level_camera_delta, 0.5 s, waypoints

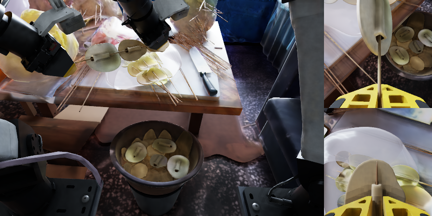R -7 237 513, 26 76 59, 59 36 -73, 8. L -187 236 368, 46 80 39, 65 -1 -76, 1. Camera 798, 2 69 73, 100 -3 0

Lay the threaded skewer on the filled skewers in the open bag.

R500503499499500500498 L502498501501500498499
